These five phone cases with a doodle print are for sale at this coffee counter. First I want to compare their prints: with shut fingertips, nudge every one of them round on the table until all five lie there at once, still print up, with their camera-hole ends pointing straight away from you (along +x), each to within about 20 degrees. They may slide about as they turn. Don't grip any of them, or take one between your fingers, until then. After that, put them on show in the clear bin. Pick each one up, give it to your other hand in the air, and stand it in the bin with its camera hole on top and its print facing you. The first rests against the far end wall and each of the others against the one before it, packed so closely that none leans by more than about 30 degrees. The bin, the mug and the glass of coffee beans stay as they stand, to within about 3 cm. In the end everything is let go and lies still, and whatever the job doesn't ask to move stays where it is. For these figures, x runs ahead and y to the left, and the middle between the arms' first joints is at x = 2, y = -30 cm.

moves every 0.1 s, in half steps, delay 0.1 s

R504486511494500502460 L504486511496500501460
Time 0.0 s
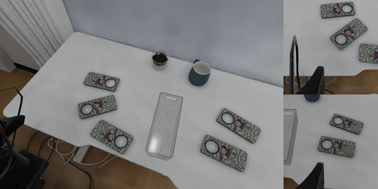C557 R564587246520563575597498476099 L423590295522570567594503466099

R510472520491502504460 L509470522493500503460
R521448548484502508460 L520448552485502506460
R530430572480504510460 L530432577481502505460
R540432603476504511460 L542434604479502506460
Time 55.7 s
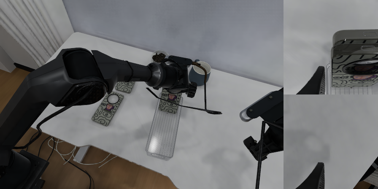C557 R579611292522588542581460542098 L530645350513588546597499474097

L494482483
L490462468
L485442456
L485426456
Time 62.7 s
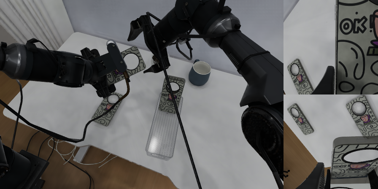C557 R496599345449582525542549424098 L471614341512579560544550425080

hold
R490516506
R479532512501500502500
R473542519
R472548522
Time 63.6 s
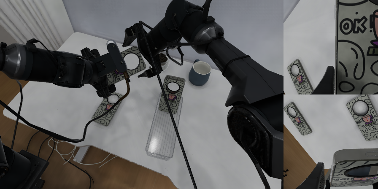C557 R492606347449582524543549424098 L471613341513579560544550425080

R499502509
R499502509
R500502506503502501472
R500504504501500502472
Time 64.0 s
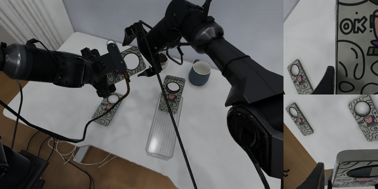C557 R492605348449582526542550425086 L471613341513579560544550425080

R501504502500500500485
R501502502500500500491
R501500502500500500491
R501500502501500502491
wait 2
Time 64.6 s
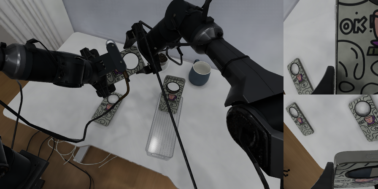C557 R492606347448582525542550425080 L470613341512579560545550426080

hold
hold
L502498499500502500519
L502498499500502500519
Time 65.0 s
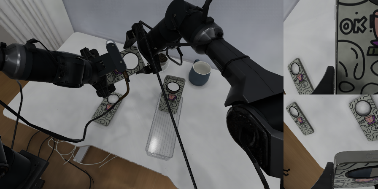C557 R492606348448581525542551425080 L470613341512579560544550425084

L502500499500500500513
R502502495 L494500502
R502502495 L493500503
R502500495 L493500503
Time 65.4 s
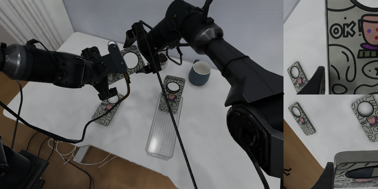C557 R492606348447581526542551425080 L471613340514579560542550424097

L494500502
L482486486
L469472469
L463478461494496502500
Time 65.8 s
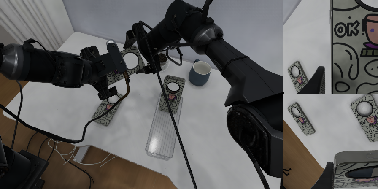C557 R492606348448581526542551425080 L470611339514578561545550426097

L464494458489496504500
R519512499505498485490 L473546474473486508500
R537528501509498473490 L482586486461476509500
R571544501518490452490 L484636498445460506500
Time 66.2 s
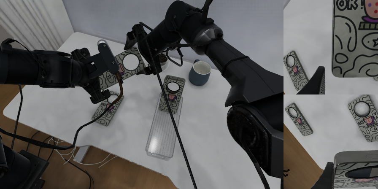C557 R494609347452584525545548425080 L466614334508585553549543424097

R592552501527484436490 L487664505434448502500
R603546501532474428490 L486680508434440495500
R604536503533468425490 L483682506439436491500
R596520504533460425490 L479670506447436490500
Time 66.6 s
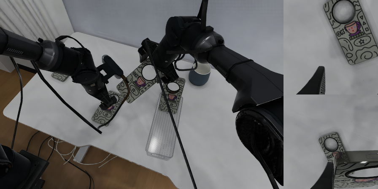C557 R512618345482593531568535436080 L462642335496598520573517434097

R589510504532454428490 L474658506456436491500
R572500504530452433490 L478620504469450493500
R559494503526452441490 L481588501479462495500
R538496511521460453490 L487548501490480495500
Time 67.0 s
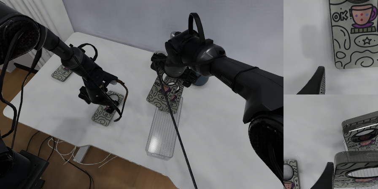C557 R526621344508590542590512458080 L458663336496600497591502459097

R525502520517466466490 L496526500495492498500
R512512530512476480490 L498512501
R505520535507484491490 L497510499
R502520527505492496490 L497508497
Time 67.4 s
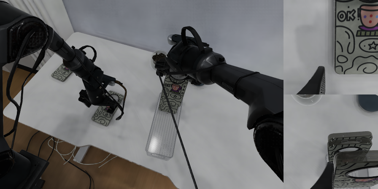C557 R530622347513586549596501471080 L458665336498600496593501462097

R501514519503494497490 L497508497
R498504516 L497508497
R495498515 L497504499
R494498513
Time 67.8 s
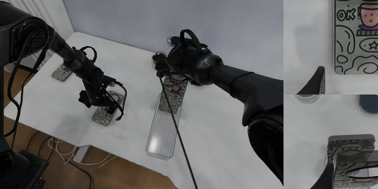C557 R530624348514586549596501472080 L458666336497600495592501461097

R496500512
R497500510
R498500505
hold
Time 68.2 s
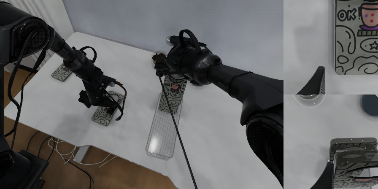C557 R530624349513586550596500474080 L458666336497600495592501462097

hold
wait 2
R499528498 L500522500
R500556494 L502544499
R498588490 L503558501
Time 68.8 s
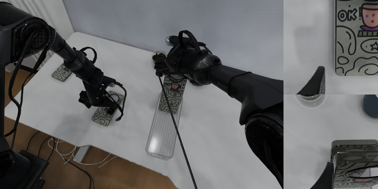C557 R530626350513585551597500475080 L458669335497600495592501462097

R498608484 L503560503
R499594485 L504546505
R499572487 L502536506
R499548492 L502520506
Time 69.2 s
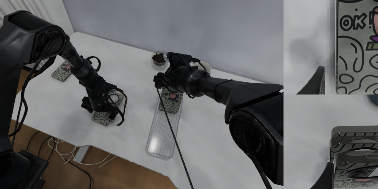C557 R530642348514585551597500474080 L458677335497600494592500462097

R500536494 L501508504
R502524493
R501516491
R501510491 L501502504502500499472
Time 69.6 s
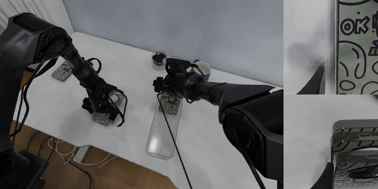C557 R530645348513585551597500474080 L458678335497600495592500461097

R502508493 L501502504502500499472
R502508493 L501502502500500500484
R501508491 L500502500500500500491
R502506493 L501502502500500500491
